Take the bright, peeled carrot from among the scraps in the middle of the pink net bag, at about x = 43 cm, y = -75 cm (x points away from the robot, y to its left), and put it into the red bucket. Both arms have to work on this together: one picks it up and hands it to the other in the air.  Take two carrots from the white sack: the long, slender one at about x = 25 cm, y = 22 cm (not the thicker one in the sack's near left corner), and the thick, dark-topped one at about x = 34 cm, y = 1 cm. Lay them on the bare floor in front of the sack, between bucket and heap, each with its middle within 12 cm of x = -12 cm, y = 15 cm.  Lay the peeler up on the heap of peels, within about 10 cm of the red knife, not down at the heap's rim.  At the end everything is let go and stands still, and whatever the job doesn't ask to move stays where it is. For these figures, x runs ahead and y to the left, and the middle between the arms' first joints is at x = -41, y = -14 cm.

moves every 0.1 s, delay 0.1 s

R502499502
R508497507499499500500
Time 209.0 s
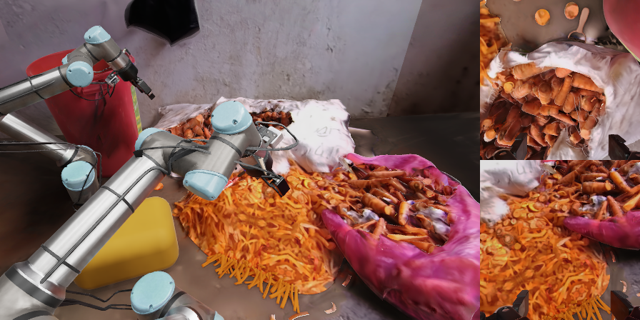C536 R520637408535588532565502424088 L399635550537588530435502576087

R518493514498498500500
R532489524497497499500
R547487533496495499500
R563488542495494498500
R580492549494493498500
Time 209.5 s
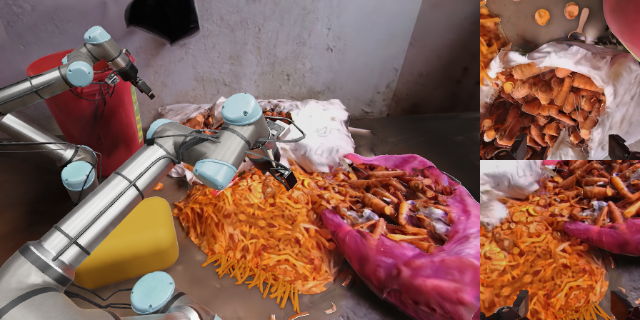C536 R529634414534589530568499426088 L399635550537588530435502576087

R596499554493492498500
R613509555493491499500
R591510542495493499500
R602521539495493499500
R612532535494492499500
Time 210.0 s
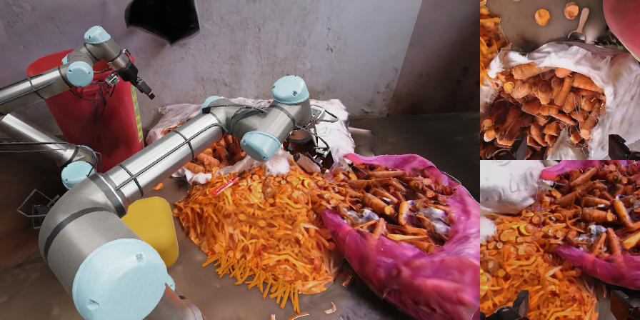C536 R557635429533590527573493432088 L399635550537588530435502576087

R629547532494491499500
R606541524495493499500
R614553518495492499500
R618564510495492499500
R593553505496494500500
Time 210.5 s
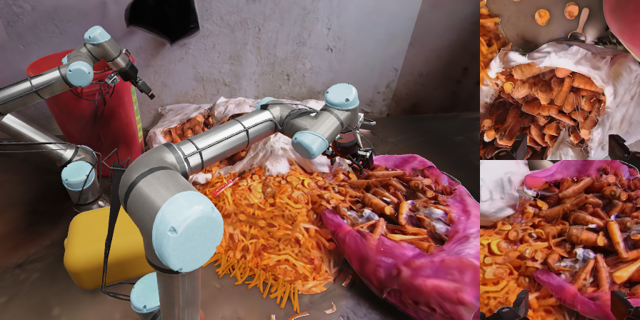C536 R590648438532592524578489439088 L399635550537588530435502576087

R600565499496493500500
R601573492496493500500
R580560492497495500500
R582566487497494499500
R578568483497495499500
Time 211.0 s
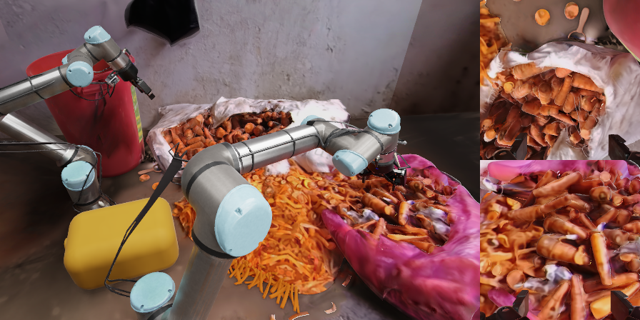C536 R621669437531593523582486445088 L399635550537588530435502576087

R574569481498495499500
R565564480498495499500
R550551483498496500500
R533535488
R519521493
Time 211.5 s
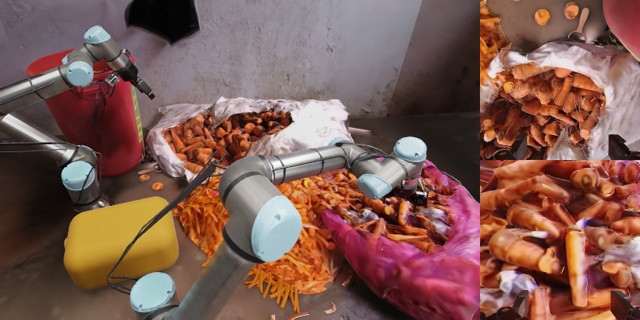C536 R638685432530593522585484449088 L399635550537588530435502576087

R510511496
R505506498
R503503499
R502502500
hold
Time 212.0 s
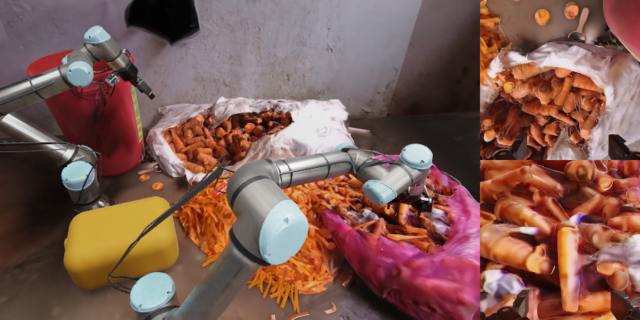C536 R640687431530593522585484450088 L399635550537588530435502576087

hold
hold
hold
hold
R501504501500500500460
R502508501500500500460
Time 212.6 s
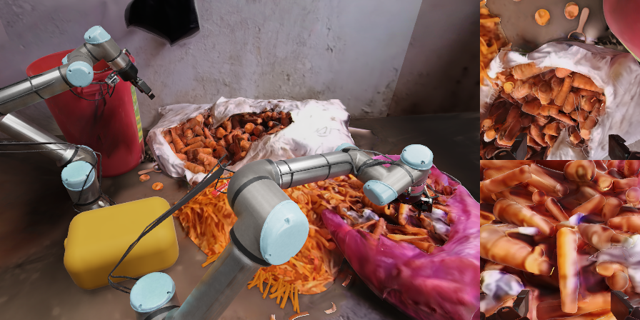C536 R641688431530593522585484450088 L399635550537588530435502576087

R503511502500500500460
R504513503
R504514503500500500473
R504513503500500500488
R504512503
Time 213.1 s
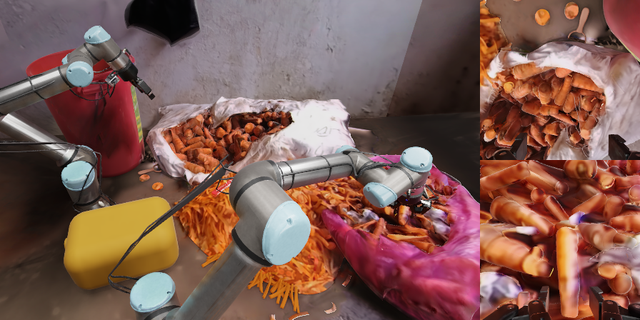C536 R642691432530593522585484450048 L399635550537588530435502576087

R504511503
R504510502
R503509502
R503508502
R503507502
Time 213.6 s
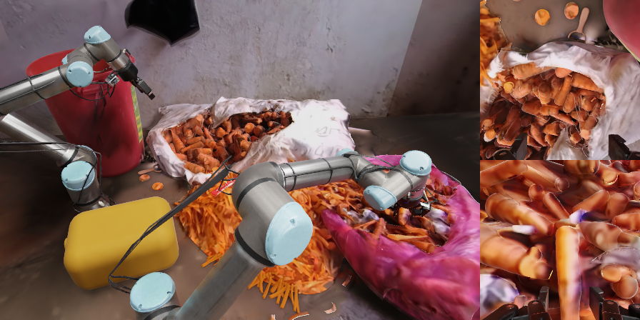C536 R643694432530593522585484450048 L399635550537588530435502576087

R502506502
R502505502
R502505502
R502504502
R502504502
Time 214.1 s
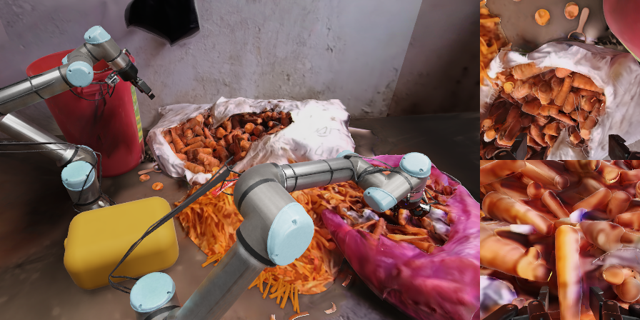C536 R643696433530593522585484450048 L399635550537588530435502576087

R502504502
R501504502
R501504501
R501504501
R501504501
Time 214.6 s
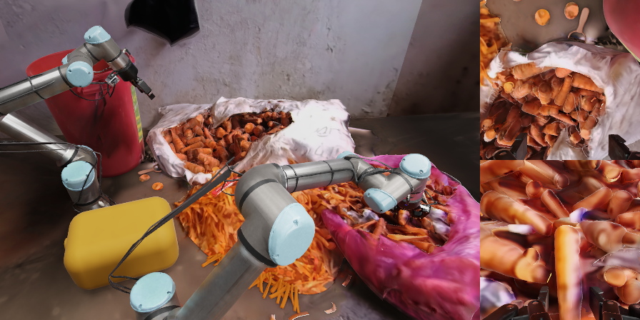C536 R644697433530593522585484450048 L399635550537588530435502576087

R501504502
R501504502
R501504502
R501503501
R501501501
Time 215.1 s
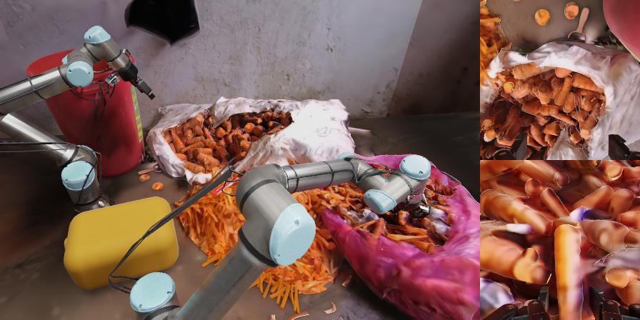C536 R644698433530593522585484450048 L399635550537588530435502576087

hold
hold
hold
R500500501500500500460
R500500501500500500460
R500500501500500500460
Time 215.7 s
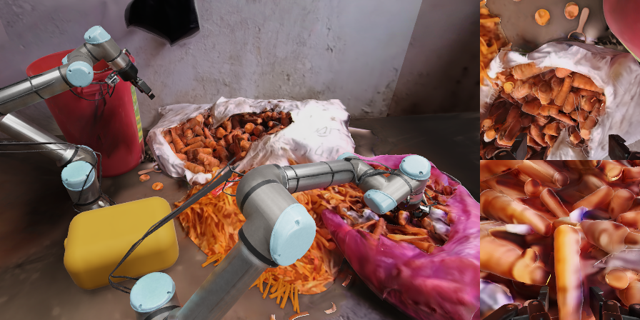C536 R645698433530593522585484450042 L399635550537588530435502576087

hold
R499500500500500500464
R497501501500500501472
R498495501500500501472
R498489501500500501472
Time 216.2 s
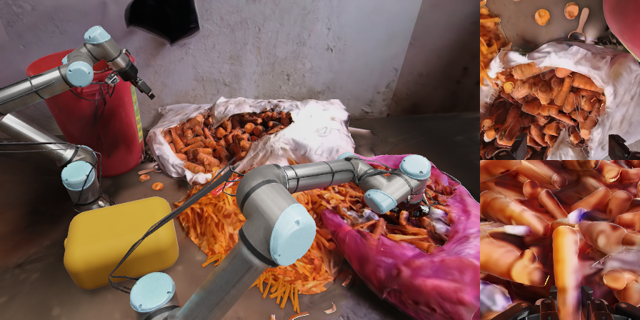C536 R645698433530593522585484450029 L399635550537588530435502576087

R498483501
R499478500
R499473500
R500471500
R500471499
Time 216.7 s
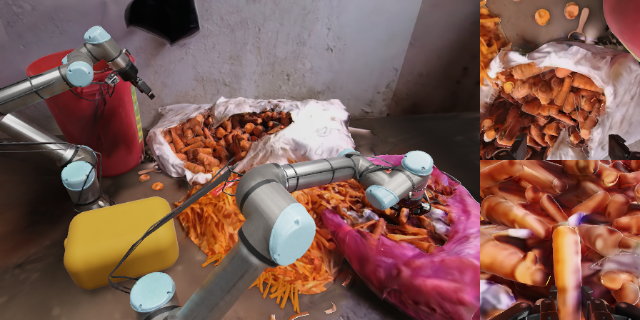C536 R644693434529593521585485450029 L399635550537588530435502576087

R500475500
R500481499
R500486499
R500491499
R500493499
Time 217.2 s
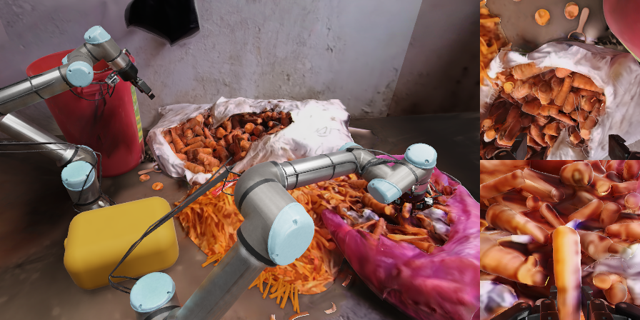C536 R644688434529593521585485450029 L399635550537588530435502576087

R500494499
R500495499
R500496499
R500497499
hold
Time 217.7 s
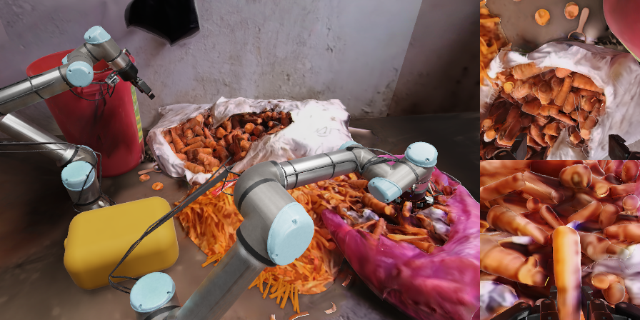C536 R644687433530593522585485450029 L399635550537588530435502576087

hold
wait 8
L503494492499504501500
L511477472495514502500
L518453443490528503500
L521430415485541504500
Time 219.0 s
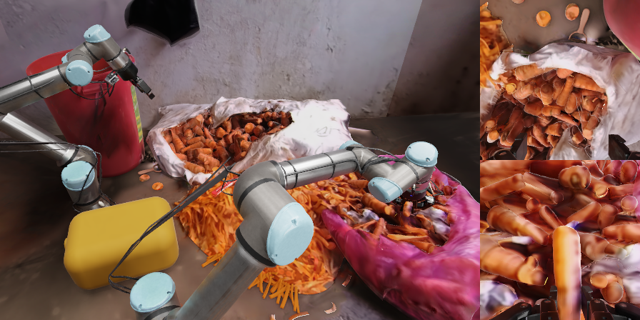C536 R644687433530593522585485450028 L400632547538589526440503580087

L517413395482550503500
L511428413485541502500
L503429416485539501500
L498444433488530500500
L497460452491521500500
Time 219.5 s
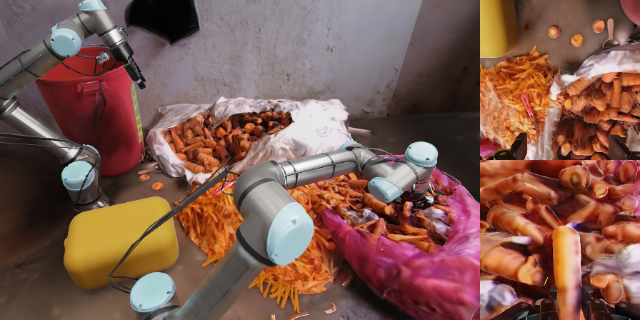C536 R644687433530593522585485450028 L405610520540591494479516596087

L497474470494513500500
L498486483497507500500
L499493492499504500500
L500497496
L500498498
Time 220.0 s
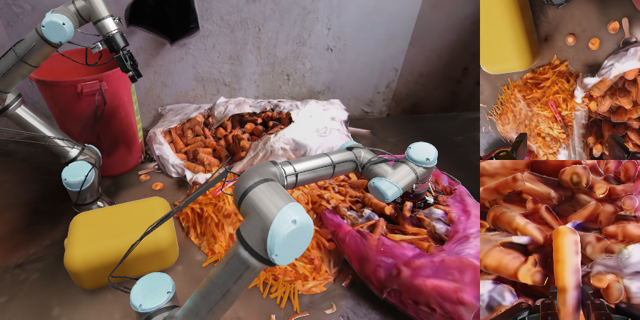C536 R644687433530593522585485450028 L404604513539591485490521597087

hold
hold
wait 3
R495497509500498500490
R482490532500492500490
R460479567499483500490
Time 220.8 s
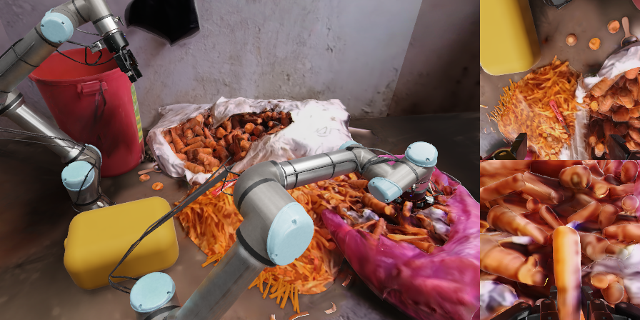C536 R643687436529593522586485452028 L404603513539591485490520597087

R430464606499472501490
R437466594499475501490
R408455621499466501490
R427464592499474500490
R392452619499464500490
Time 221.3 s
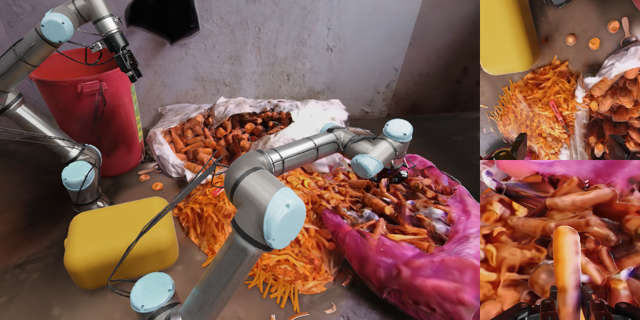C536 R622677466521594528596485478028 L404603513539591485490520597087

R413461591499471500490
R371448616499460501490
R397458589499468501490
R420467565499476500490
R381455582499466500490
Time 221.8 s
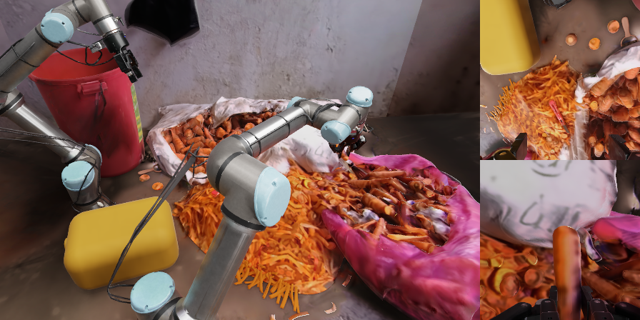C536 R591666495510594532598486511028 L404603513539591485490520597087

R405464562500474500490
R346446585500459500490
R375456565500467500490
R402465547500474500490
R361454553500464501490
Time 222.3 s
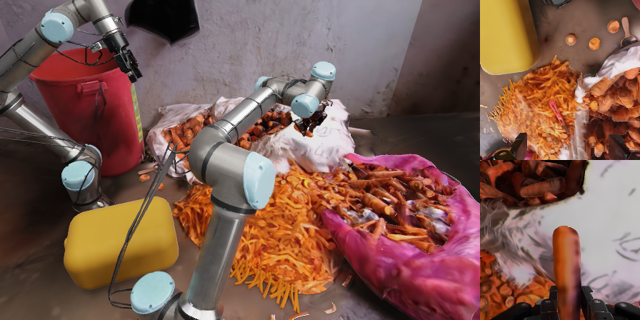C536 R558655514500595532590486541028 L404603513539591485490520597087

R390463538500472501490
R332447545500458501490
R365457532501466501490
R397466522501474500490
R361456517501465501490
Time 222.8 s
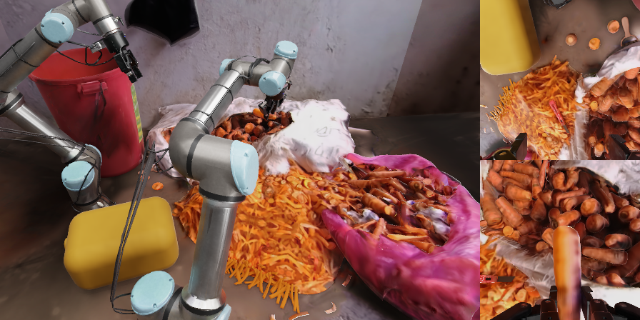C536 R519643527488595530571487569028 L404603513539591485490520597087

R392465510501473501490
R344451503501461501490
R376461499501469501490
R345452488501460501490
R382462487501469501490
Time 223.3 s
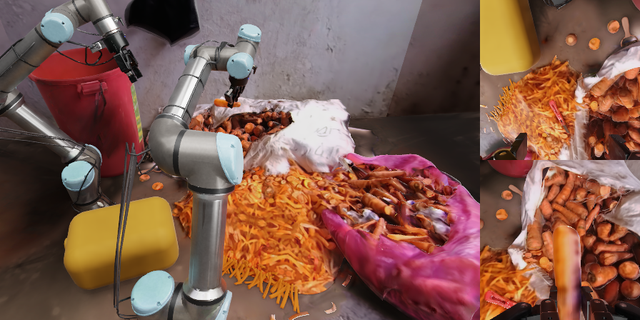C536 R477631528477594524541488590028 L404603513539591485490520597087

R361456475502463502490
R396466477501472501490
R383462467502468502490
R383461460502467502490
R408468466501474502490
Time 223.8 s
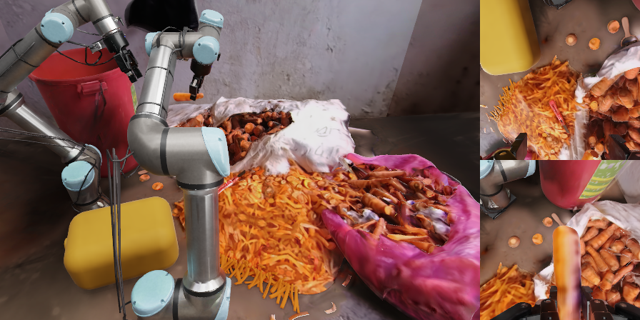C536 R441620521468594515509487599028 L404603513539591485490520597087

R417470465501475502490
R438477471501481501490
R458484479501487501490
R474489486501492501490
R486493492501496500490
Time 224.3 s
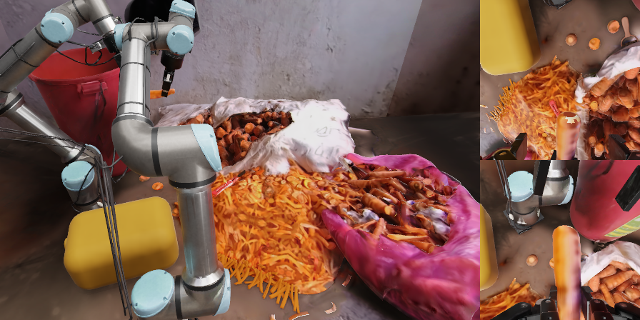C536 R424615513465593510492487599028 L404603513539591485490520597087

R494495495
R497497497
R499498498
R500498498
hold
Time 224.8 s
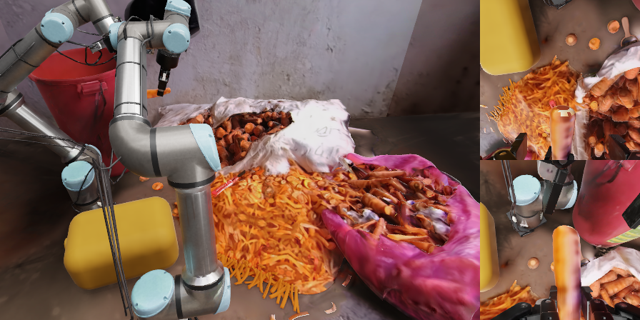C536 R422614512465593510490486599028 L404603513539591485490520597087

hold
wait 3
L507513496
L520537488
L526550484
L522545486
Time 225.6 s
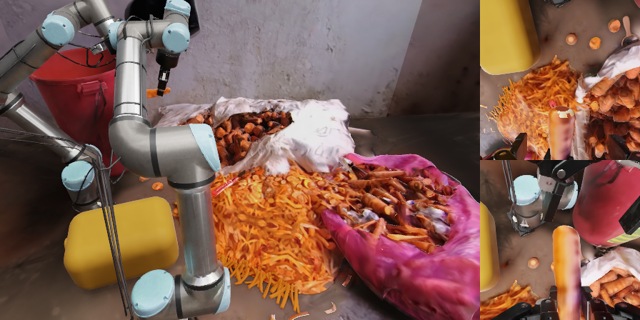C536 R422613512465593510490486599028 L408609511539591485490520597087

L516533489
L509519494
L504510497
L502505498
L501503499
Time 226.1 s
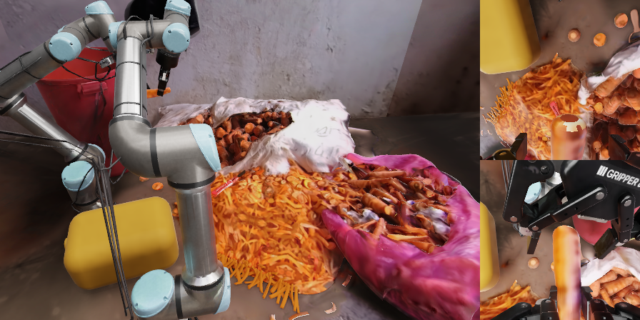C536 R422613512465593510490486599028 L411616509539591485490521597087

hold
hold
hold
hold
hold
L499499500500500500460
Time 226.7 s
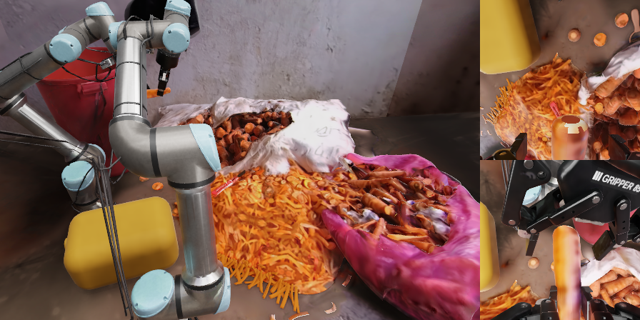C536 R422613512465593510490486599028 L411616509539591485490520597087

L499499500500500500460
L499498500500500500460
hold
L499498500500500500460
L500499501500500500460
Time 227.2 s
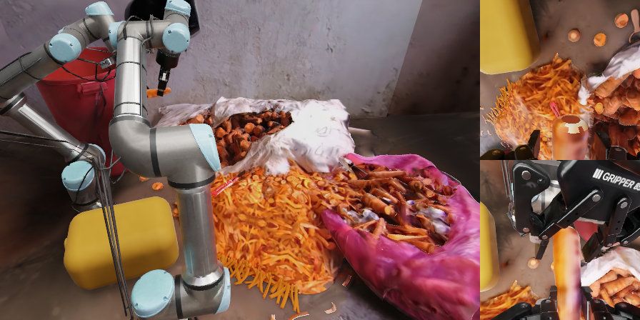C536 R422613512465593510490486599028 L411616509539591485490520597048

L500500501500500500460
L500500500500500500460
L501501499499500500460
L501500499499500500463
L501500499499500500463
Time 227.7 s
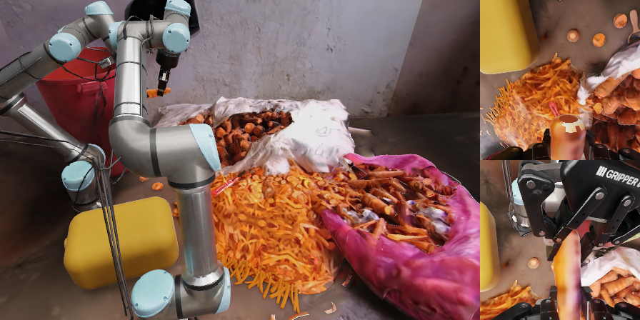C536 R422613512465593510490486599028 L410616509539591485490520597037

L501500499499500500463
hold
hold
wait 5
R504496501500500500525
R509492501500500500525
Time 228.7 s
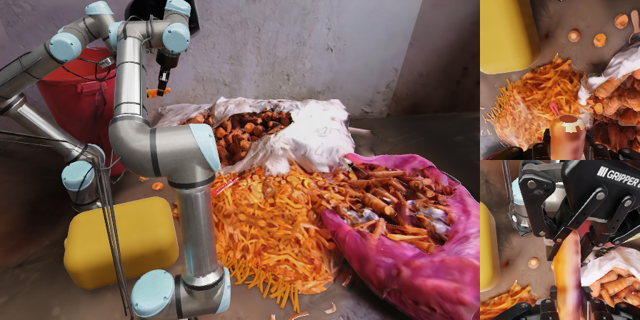C536 R422613512465593510490486599028 L410616509539591485490521597037

R513488500500500500525
R516485500500500500525 L500502499
R519483499500500500520 L500502499
R516486499
R512490499
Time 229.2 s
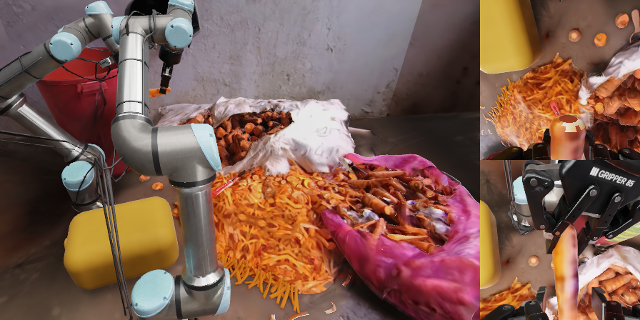C536 R426609512465593510490486599053 L411616509539591484490521597037

R508494499
R504497499
R502499500
hold
hold
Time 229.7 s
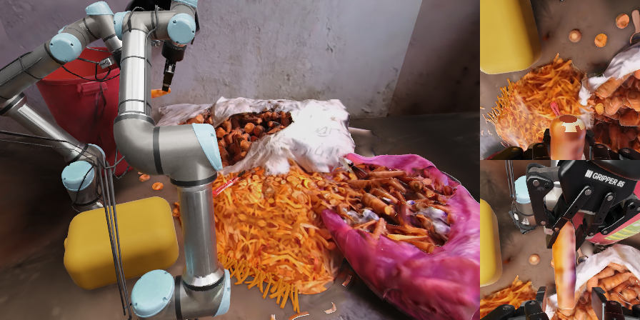C536 R428607512465593510490486599053 L411616509539591484490521597037

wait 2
L499498504501499500490
L497493514501495500490
L492486531502489501490
L484477550502482502490
L474468570503475503490
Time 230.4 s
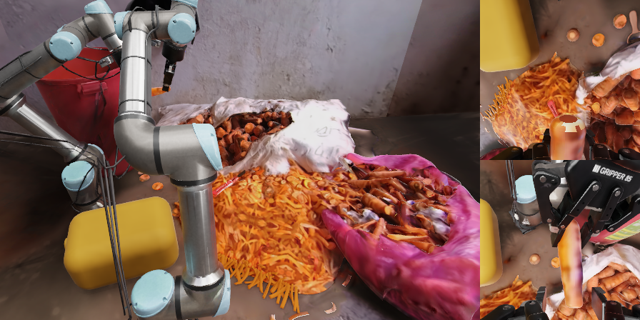C536 R428608512465593510490486599053 L410614513540591487485520597037

L461460587504468504490
L446453600504463505490
L428449608504458505490
L439460584503466504490
L424458584503464505490
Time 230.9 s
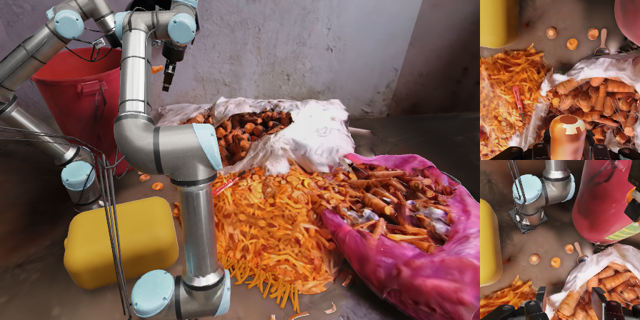C536 R428608512465593510490486599053 L394600543537593506448514584037

L409457581503461506490
L424466563502469505490
L407463563502465506490
L393462559502462506490
L412470545501469505490
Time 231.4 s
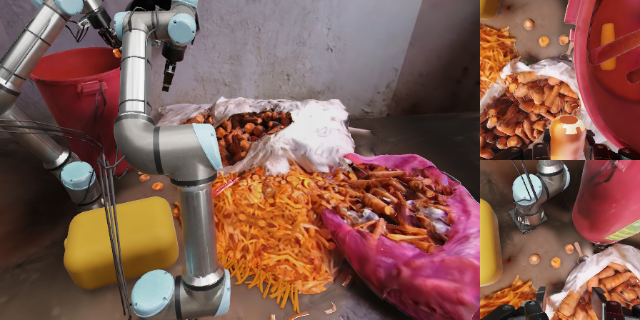C536 R428608512465593510490486599053 L368588563526594521421509561037

L398468541501466505490
L391469533500465506490
L381468526500464506490
L380469517500464506490
L388473508500467506490
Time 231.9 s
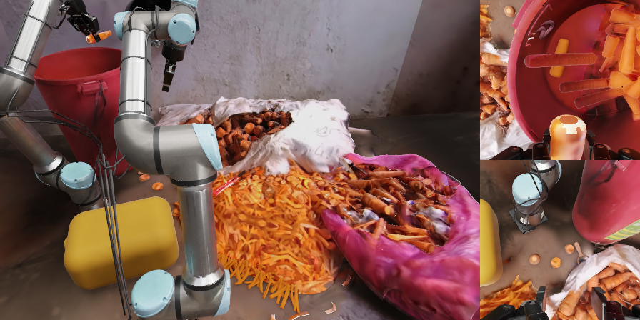C536 R428608512465593510490486599053 L339580573513595528405504532037

L405478501499472505490
L429484498499479503490
L454490497499487502490
L474495498499492501490
L486498499500496501490
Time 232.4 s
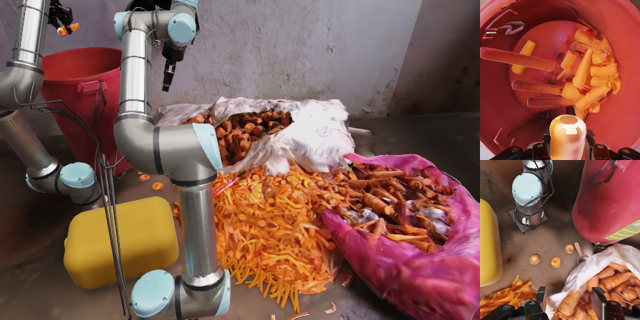C536 R428608512465593510490486599053 L316574573503596529400500509037

L493499499
L497500500
hold
hold
hold
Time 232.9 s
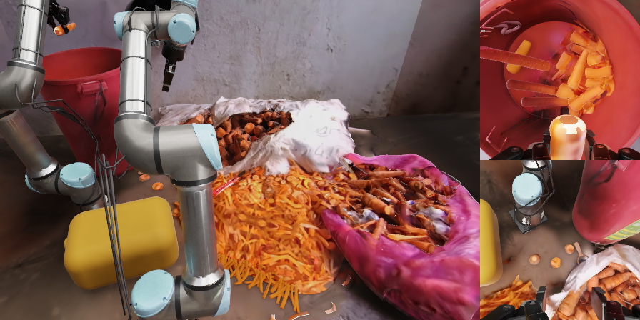C536 R428608512465593510490486599053 L314574573502596529400500507037

hold
L500502500
L499509502499502500490
L499519505499505500490
L497533509499507500490
L496547511499510500490
L494562512499512500490
L492576510499514500490
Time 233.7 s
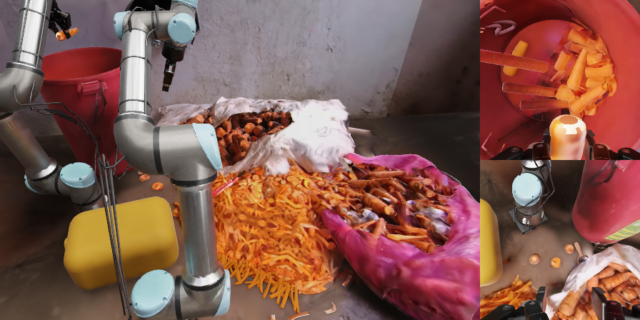C536 R428608512465593510490486599053 L313583575503596528401499513037

L491588508499516500490
L490598503500517500490
L489605498500517499490
L489609493500517499490
L489608488500516499490
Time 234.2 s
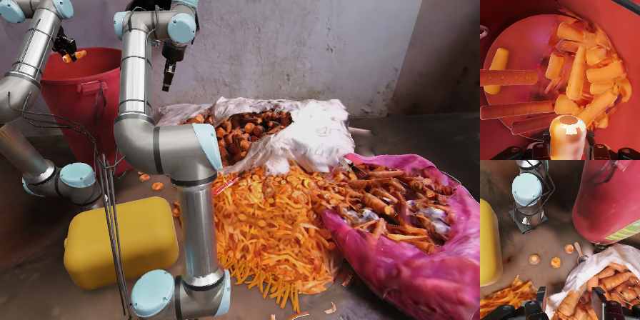C536 R428608512465593510490486599053 L310610577508596527404500530037

L490603484501515499490
L491593482501513500490
L493578483501511500490
L495558486501508500490
L497537491501505500490
